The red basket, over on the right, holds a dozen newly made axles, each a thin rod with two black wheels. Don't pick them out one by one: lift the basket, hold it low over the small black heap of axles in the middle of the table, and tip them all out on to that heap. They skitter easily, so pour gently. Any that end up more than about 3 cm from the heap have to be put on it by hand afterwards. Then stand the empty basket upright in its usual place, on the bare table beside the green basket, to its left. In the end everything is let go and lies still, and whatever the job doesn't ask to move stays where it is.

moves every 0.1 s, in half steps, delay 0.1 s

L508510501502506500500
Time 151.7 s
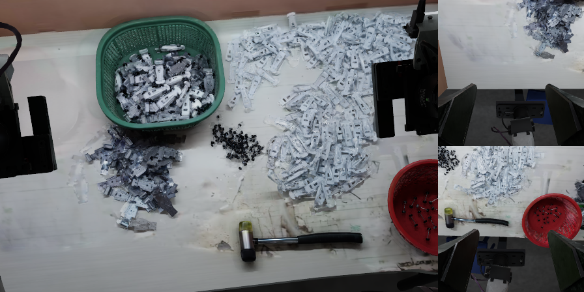C567 R570666332494587548599499513087 L427668315495589546599499512087

L519522504504510500500
L547548507508526499500
L576558511518542498500
L611564517528560497495
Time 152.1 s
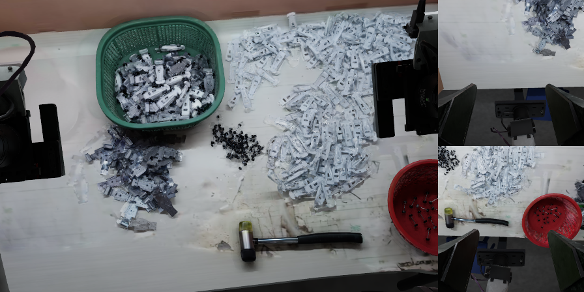C567 R570666332494587548599499513087 L430677314499591542600498508087

L628566526536568496495
L645562532540572493495
L653556533541574491500
L659542532543572491500
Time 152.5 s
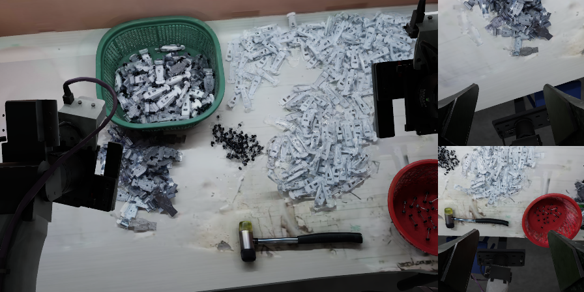C567 R570666332494587548599499513087 L454694313519587546595496469082

L664534529543572489500
L670522523543572487495
L673516520541570485495
L677510514538570483495
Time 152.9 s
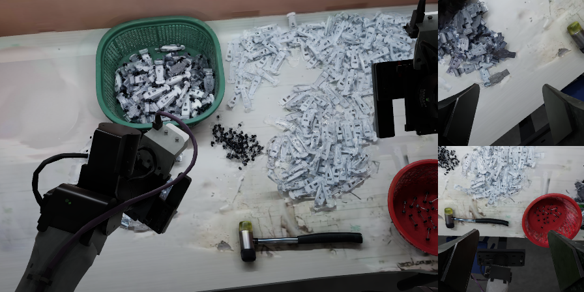C567 R570666332494587548599499513087 L476704313537581545579498439079

L679512512536570484500
L682514505533572486500
L683512499532572484500
L687504495532574484495
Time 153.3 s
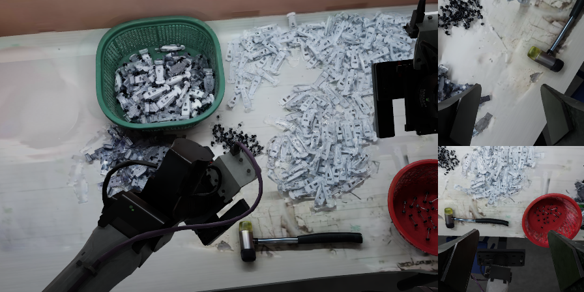C567 R570666332494587548599499513087 L506711311558574535547505412076

L688494492534574482495
L694482492534576480494
L700468491535576476500
L700466485533578476500
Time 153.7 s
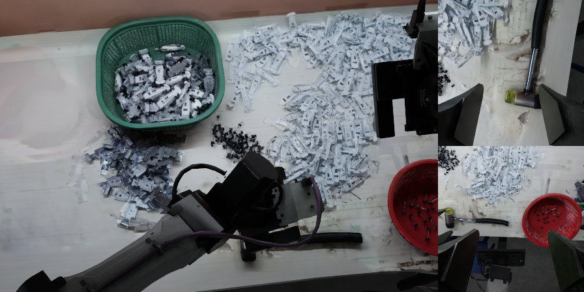C567 R570666332494587548599499513087 L533717308569570518513512402069

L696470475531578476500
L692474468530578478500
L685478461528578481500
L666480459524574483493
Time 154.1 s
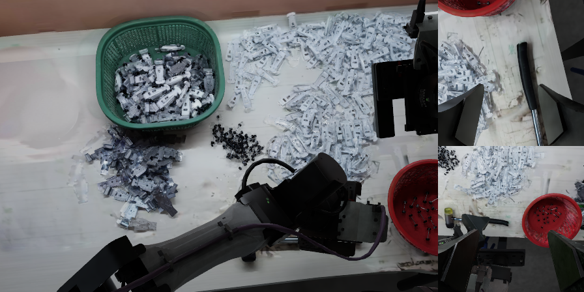C567 R570666332494587548599499513087 L559717305576564501482523404069

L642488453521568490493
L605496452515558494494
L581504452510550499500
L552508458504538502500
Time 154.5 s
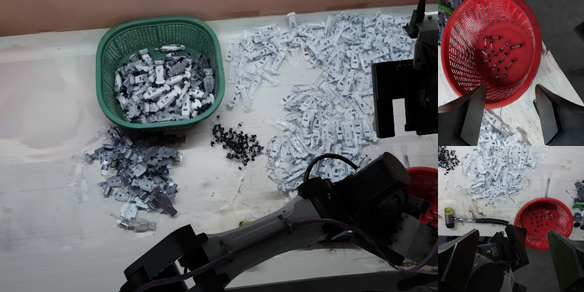C567 R570666332494587548599499513087 L584715301579559484455537419061

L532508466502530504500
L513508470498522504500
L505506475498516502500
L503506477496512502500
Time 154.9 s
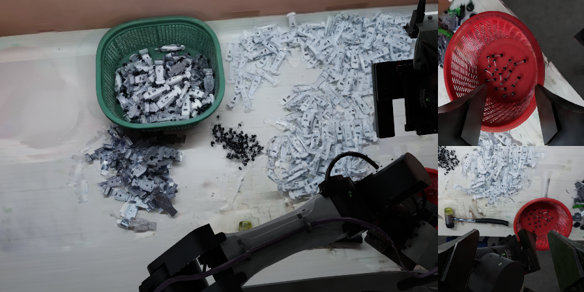C567 R570666332494587548599499513087 L588716299577560478448539424061

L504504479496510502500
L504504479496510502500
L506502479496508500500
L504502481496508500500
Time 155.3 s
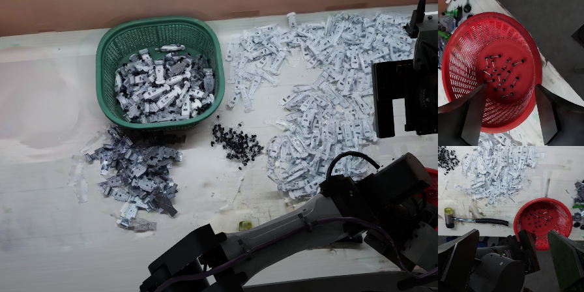C567 R570666332494587548599499513087 L588716298576561477446538425061

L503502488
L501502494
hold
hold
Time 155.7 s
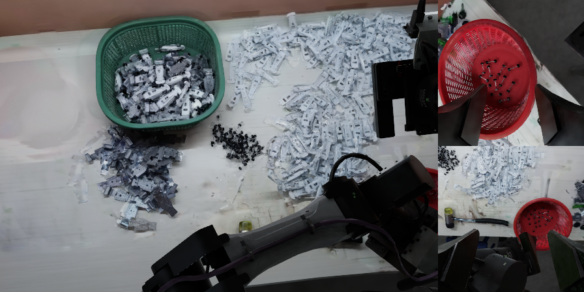C567 R570666332494587548599499513087 L588716297575561474444537425061

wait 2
L487498495
L476496487
L475520479
L485522474
L502488484509498487500
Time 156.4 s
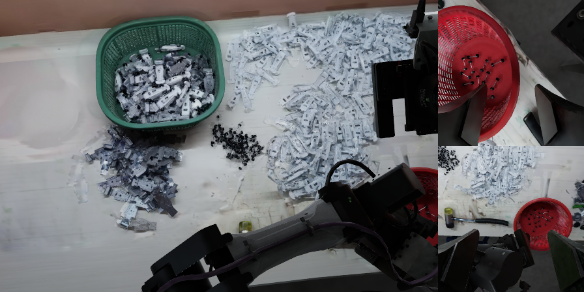C567 R570666332494587548599499513087 L584725294571565471442530424061

L522472495510498483500
L531464508512496481500
L532472514510494483500
L530484513508494485500
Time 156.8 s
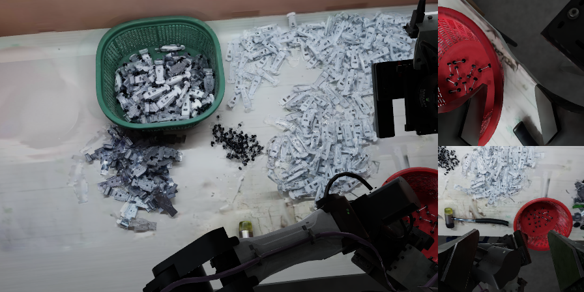C567 R570666332494587548599499513087 L585728291571563470441532426061

L525494511507494489500
L523502511505492491500
L519512512504492496500
L519516512504492496500
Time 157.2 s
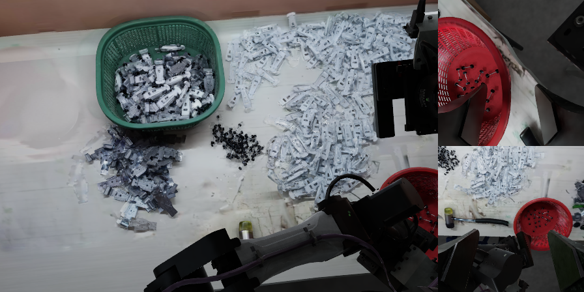C567 R570666332494587548599499513087 L587728291573561471442535427061

L519516512504492496500
L521510512504492496500
L519502510504492496500
L517496510503494494500
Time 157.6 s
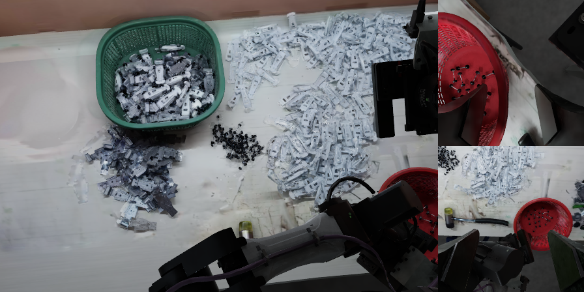C567 R570666332494587548599499513087 L588731291573562471442534426060

L515492510503494494500
L515492510503494494500
L515492510503494494500
L515492510503494494500
L511494509504494496500
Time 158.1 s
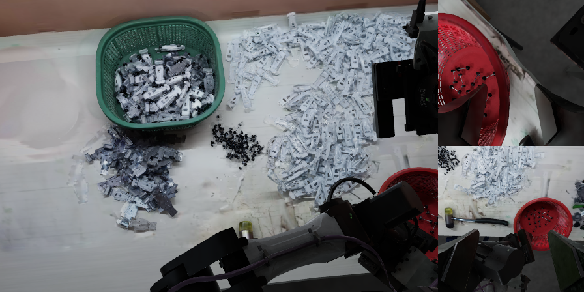C567 R570666332494587548599499513087 L589731291574561471442535426060

L507496509504494498500
L503498508
hold
hold
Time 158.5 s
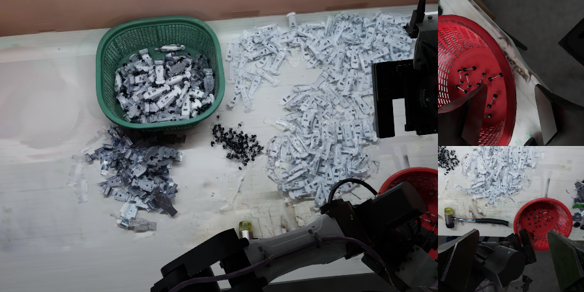C567 R570666332494587548599499513087 L590731292575560474445537426060

hold
hold
hold
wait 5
L498502498500502500460
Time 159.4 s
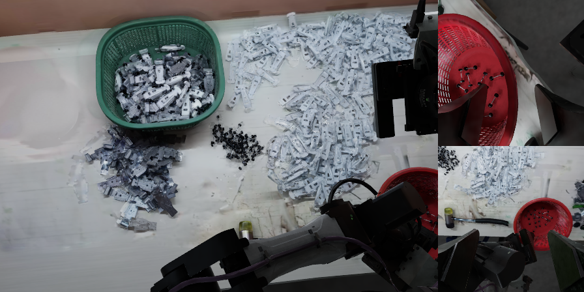C567 R570666332494587548599499513087 L590731293576561475445538425060

L498502498500502500460
L498502498500502500460
L498502498498502500478
L498502498498500500487
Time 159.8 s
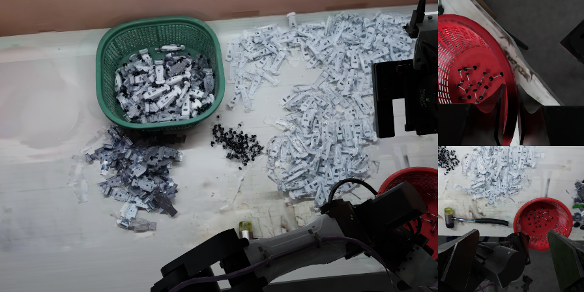C567 R570666332494587548599499513087 L590731293576560475445538426012

L498502498498500500490
L498502496498500500490
L498502498498500500490
L498492498
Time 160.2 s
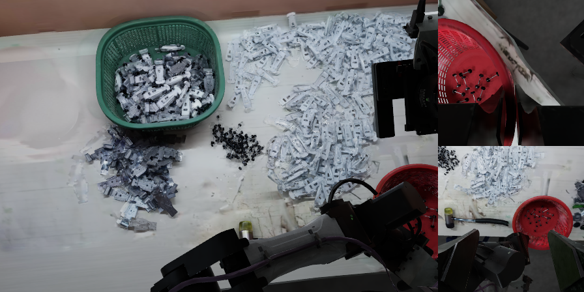C567 R570666332494587548599499513087 L590731293576560475445538426010

L498482498
L488454501
L481428506
L471416509
L467406510
L476408515
L488414517503500492490
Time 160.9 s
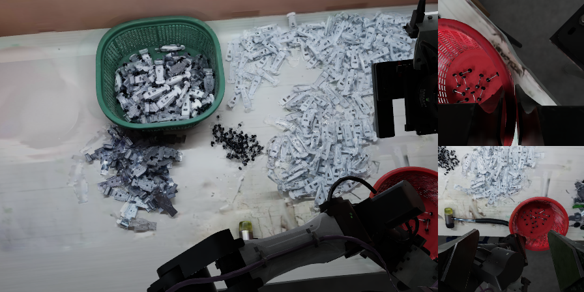C567 R570666332494587548599499513087 L587729291573563473443533425010

L496424515505502491490
L499430512505502491490
L501428512507502489490
L506428513507502487490
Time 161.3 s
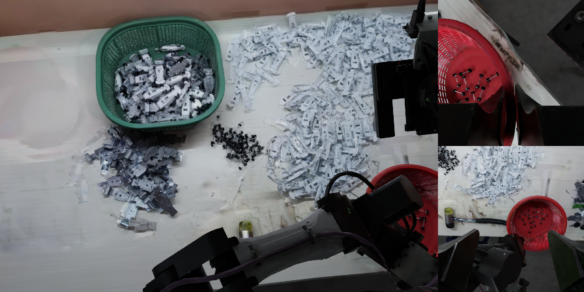C567 R570666332494587548599499513087 L585727292572564472443531424010

L506434513507502487490
L505446511507502489490
L503472506503500494490
hold
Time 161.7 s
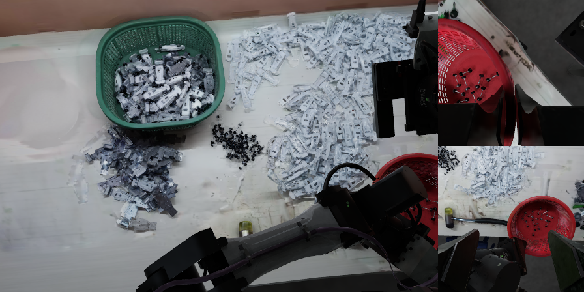C567 R570666332494587548599499513087 L586717294576560474445538426010

L498514496
L498516498
L498516498
L498516498
L498516498
L498516498
L498514498
L498514498
L498514498
L498514498
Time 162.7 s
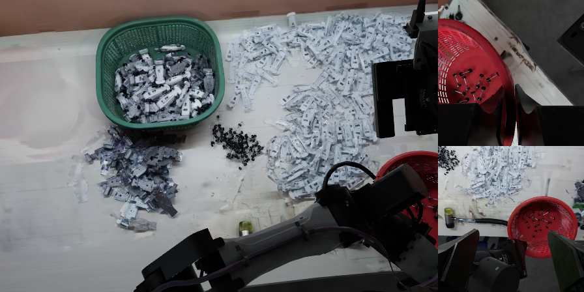C567 R570666332494587548599499513087 L586717294576560474445538426010

L500510498
L502508500
L502504500
L502504502
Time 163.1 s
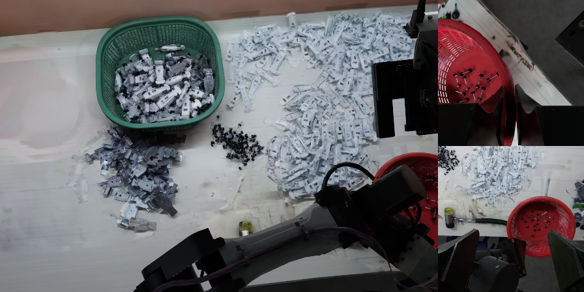C567 R570666332494587548599499513087 L586718294575560474444537426010

L492502503498494502490
L484500504498486504490
L451492510493468509490
L424468521493450511490
L395426532491432507490
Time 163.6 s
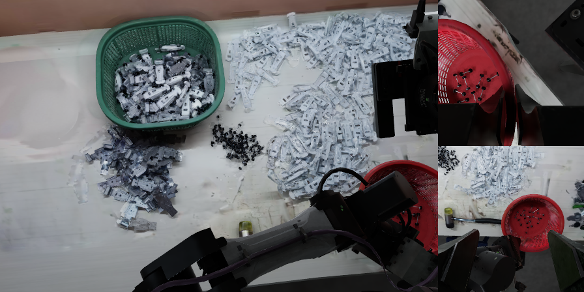C567 R570666332494587548599499513087 L580725292572565475447529420010

L374400543489418505490
L364402556483410506490
L364412564481404506490
L373428567475404507490
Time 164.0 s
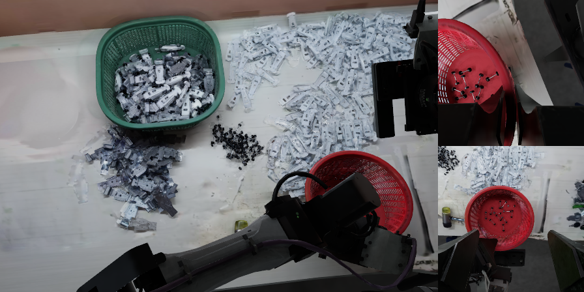C567 R570666332494587548599499513087 L559712297573568500482518403010

L374444561467404510490
L390454561461404509490
L402458562458406505490
L425458565456406499490
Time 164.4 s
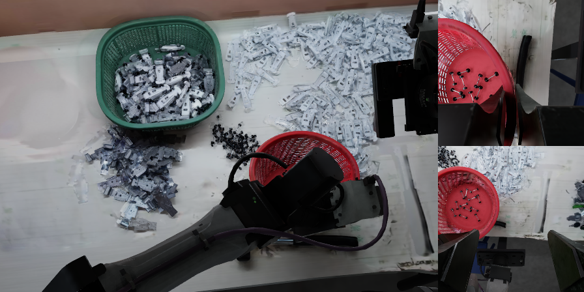C567 R570666332494587548599499513087 L544705307567571519525502403010

L442456571453406495490
L470454576452408485490
L493460583454410481490
L511480591453414477490
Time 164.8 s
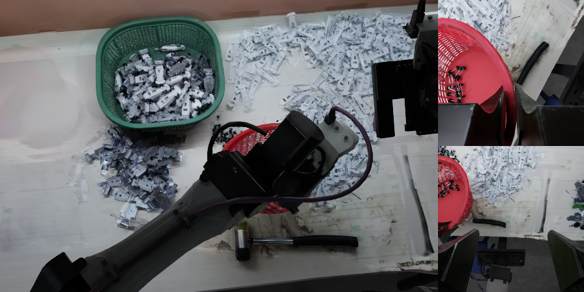C567 R570666332494587548599499513087 L539698319562572531562479425010

L521490594455418473490
L526492604458426467490
L529488611461432460490
L500486609462454452490
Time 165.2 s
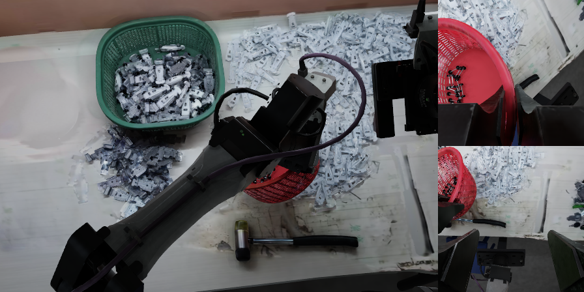C567 R570666332494587548599499513087 L542698332558572537579459455010

L481488597463474444490
L472484568467490441490
L471484546471498443490
L479488525476504448490
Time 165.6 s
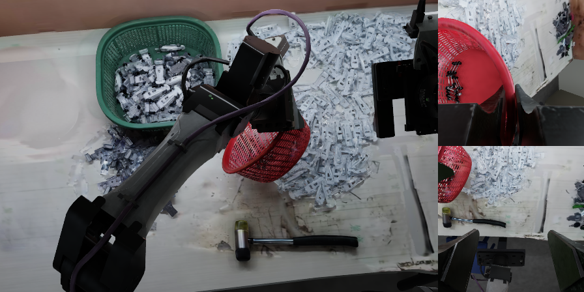C567 R570666332494587548599499513087 L534699348568564536572433481011

L484486518480506452490
L486480518487506457490
L486478520490506463490
L488480517492506469490
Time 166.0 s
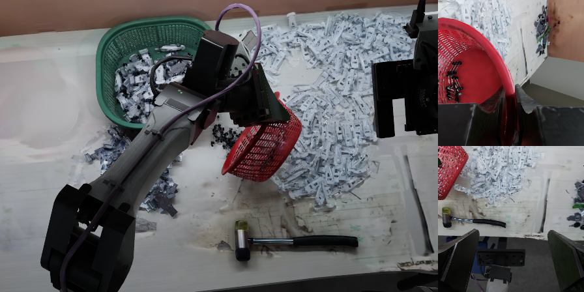C567 R570666332494587548599499513087 L529699351579553530558419489011

L490482515493506473490
L489490513491504477490
L487494512492504479490
L487496512492502479490
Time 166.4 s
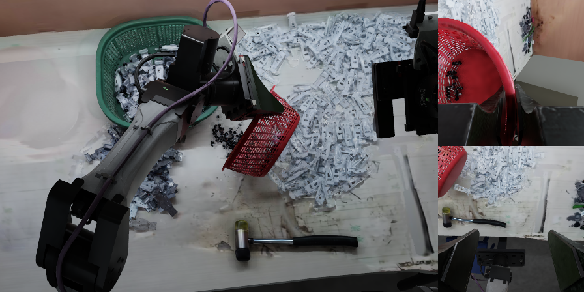C567 R570666332494587548599499513087 L527696353585545528548413492011

L487496512492502481490
L487496514492502481490
L487496514492502481490
L487498512492502481490
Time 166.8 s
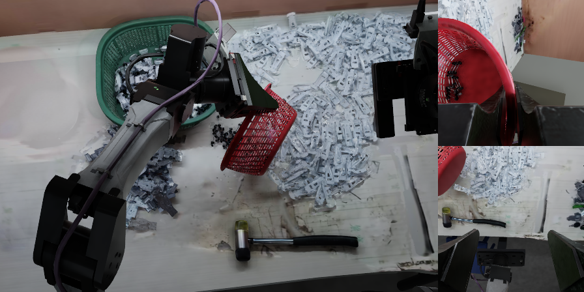C567 R570666332494587548599499513087 L524695354588539527542409495011

L487498512490502481490
L489498511492502481490
L487498512492502481490
L487500510492502481490
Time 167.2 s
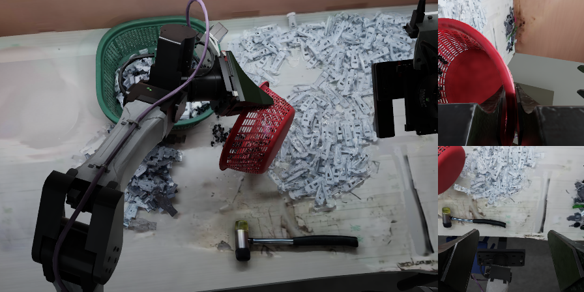C567 R570666332494587548599499513087 L522695356591534525535406499011

L485498512492502481490
L483496512490502479490
L482494514489502477490
L476492517487502475490
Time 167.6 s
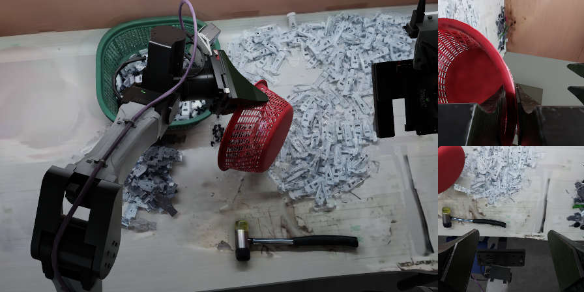C567 R570666332494587548599499513087 L520695357593527524527404503011

L472492517487502473490
L474492515489502477490
L479494512492504481490
L489494507494504487490
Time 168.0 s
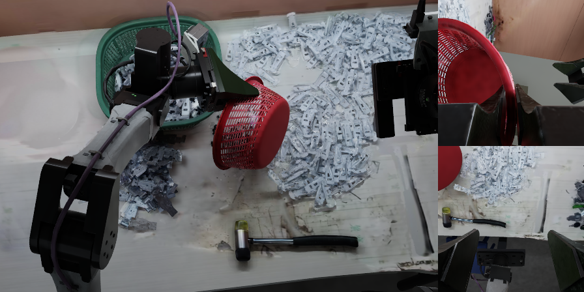C567 R570666332494587548599499513087 L516694360595518524516402510011

L494498505497504492490
L496500502
L496504502
L496504504
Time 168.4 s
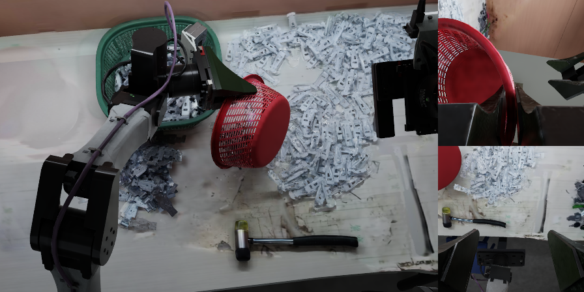C567 R570666332494587548599499513087 L516693360596515522513401511011

L496506504
L496506504
L496504504
L498500504
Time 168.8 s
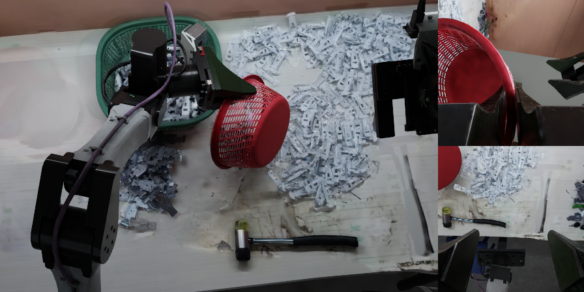C567 R570666332494587548599499513087 L515694360597514522512401511011

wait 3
L499488492500494504490
L500480482499490508490
L480464450501478522490
L461442420504468534490
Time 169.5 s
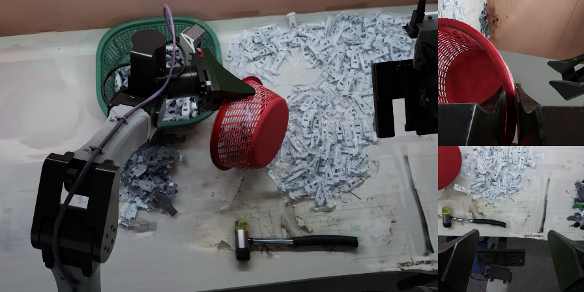C567 R570666332494587548599499513087 L514696359595518524514402515010

L423422392523466542490
L394424385538466548490
L365464391548468549490
L349504399552470552490
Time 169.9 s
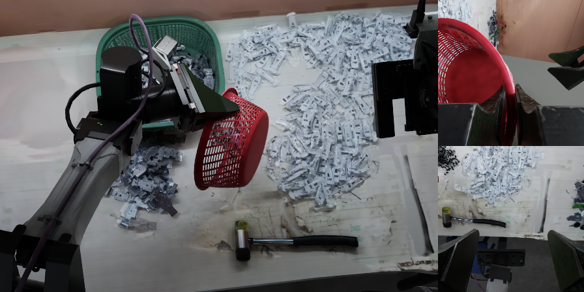C567 R570666332494587548599499513087 L501680342586527543529404502010

L347532409559476556490
L349538417567480559490
L356538436572484564490
L362538452572488568490
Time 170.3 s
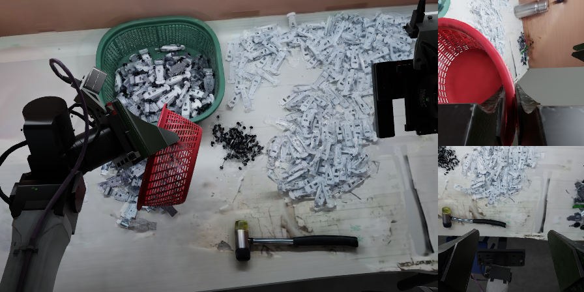C567 R570666332494587548599499513087 L478682331572529562549415483010

L365544479563492577490
L367550497554494584490
L368560525539500592490
L367570548523502598490
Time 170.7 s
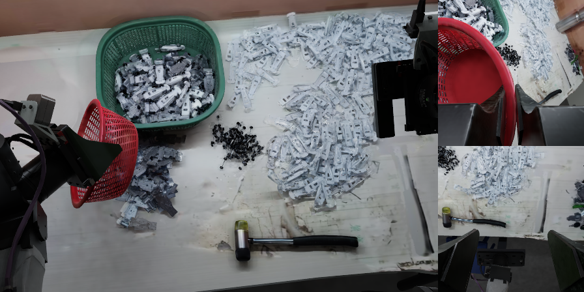C567 R570666332494587548599499513087 L454687330555530578577445468010

L372582577510508602490
L374576597504512606490
L388578610502518606490
L400586614498524607490
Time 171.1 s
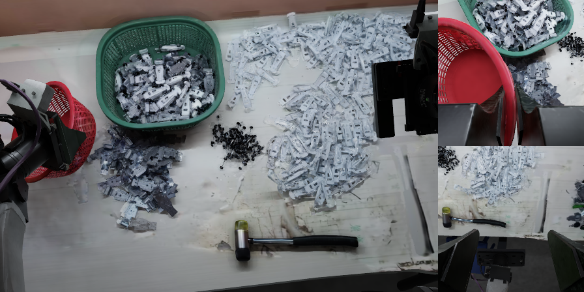C567 R570666332494587548599499513087 L435701344540547578591483463010

L428592609499528599490
L444590605500530591490
L457576583504526574490
L464556575511520561490
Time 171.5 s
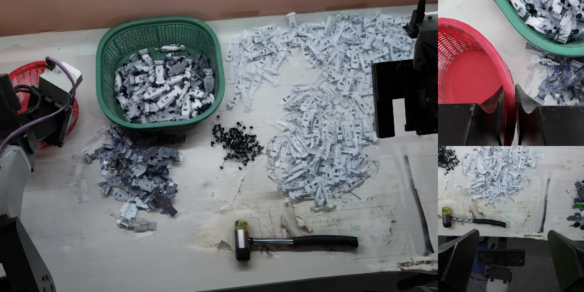C567 R570666332494587548599499513087 L425720360528565571586516451010

L474536551513514545490
L480524539516510532490
L487510528513506523490
L494512517510504517490
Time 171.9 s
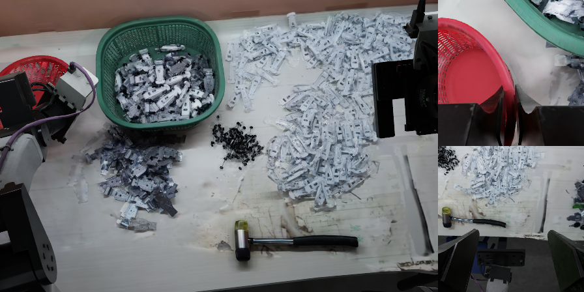C567 R570666332494587548599499513087 L422729367522567571578532446010

L499510506506504513490
L500508502501504512490
L502504500501504512490
L502504500501504512490
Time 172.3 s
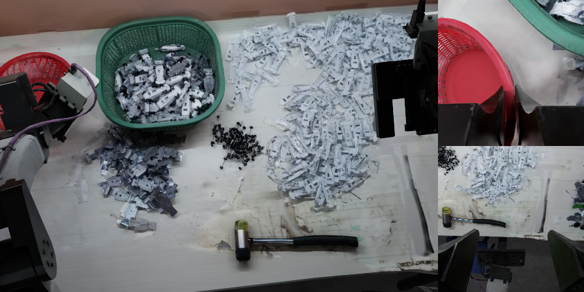C567 R570666332494587548599499513087 L421730368521566572578534447010

L502502500501502512490
L502504498499502510490
L502502498499502508490
L502500500501502506490
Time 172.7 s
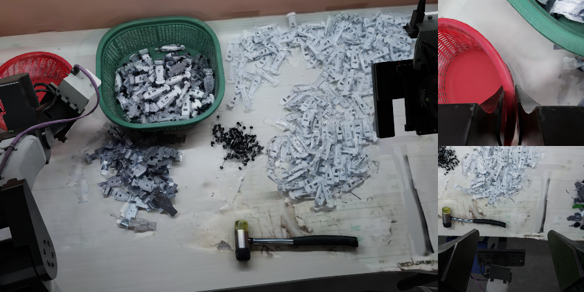C567 R570666332494587548599499513087 L421731368520566572576536446010

hold
hold
L500496500
L500494502
